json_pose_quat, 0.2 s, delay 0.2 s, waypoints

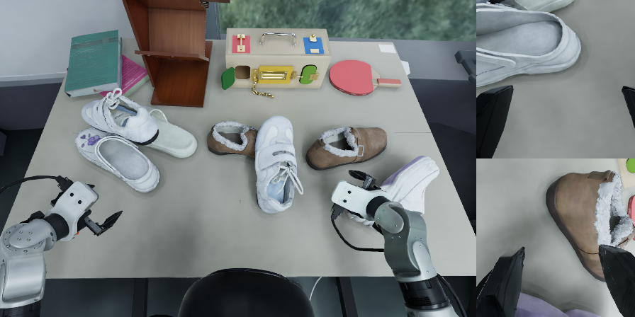R 346 -234 96, 70 28 -65, 71 -31 64, 57. L 261 309 126, 69 -28 -67, -56 -79 -26, 81. Camera 89 6 688, 47 3 -88, 7 -100 0
{"right": {"position": [0.346, -0.234, 0.096], "rotation": [0.126, 0.703, 0.576, 0.398], "gripper": 0.057}, "left": {"position": [0.261, 0.309, 0.126], "rotation": [0.006, 0.853, -0.327, 0.407], "gripper": 0.081}}

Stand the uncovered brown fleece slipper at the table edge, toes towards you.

{"right": {"position": [0.377, -0.242, 0.106], "rotation": [0.187, 0.664, 0.652, 0.315], "gripper": 0.056}, "left": {"position": [0.249, 0.336, 0.138], "rotation": [-0.057, 0.870, -0.315, 0.375]}}
